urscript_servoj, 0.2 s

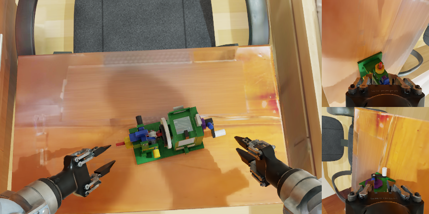R joints 28 55 -146 117 -147 16 -60, 324 -187 117, 62 39 -68, -69 -14 -71, 29. L joints 89 -74 -31 -109 -139 17 -44, 318 102 101, 53 -61 -60, 82 19 53, 37. Camera 102 -2 1099, 31 -2 -95, -5 -100 0
servoj([0.4938, 0.9638, -2.5455, 2.0440, -2.5571, 0.2837, -1.0551]) # right
rq_move(183) # right
servoj([1.5599, -1.2933, -0.5457, -1.9111, -2.4330, 0.2892, -0.7683]) # left
rq_move(164) # left

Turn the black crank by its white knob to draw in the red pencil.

rq_move(182) # right
servoj([1.5512, -1.3079, -0.5288, -1.8894, -2.4003, 0.2967, -0.7279]) # left
rq_move(161) # left
